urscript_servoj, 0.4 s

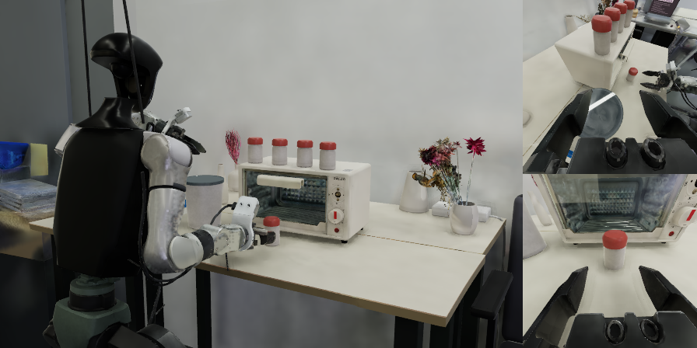R joints 8 -13 0 -23 17 12 2, 281 -163 39, 97 10 -22, 10 -100 -2, 68. L joints -73 59 -22 4 -50 54 -50, 351 72 219, 34 -81 -47, -90 -42 7, 62. Camera -730 -816 412, 83 53 -18, 54 -84 0
servoj([0.1364, -0.2309, 0.0071, -0.3967, 0.2963, 0.2035, 0.0274]) # right
rq_move(43) # right
servoj([-1.2713, 1.0340, -0.3888, 0.0745, -0.8727, 0.9426, -0.8742]) # left
rq_move(60) # left

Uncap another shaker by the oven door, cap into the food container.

servoj([0.1336, -0.2273, 0.0009, -0.3823, 0.2878, 0.1967, 0.0195]) # right
rq_move(44) # right
servoj([-1.4720, 0.8024, -0.5885, 0.4278, -0.6883, 0.5388, -1.3484]) # left
rq_move(58) # left
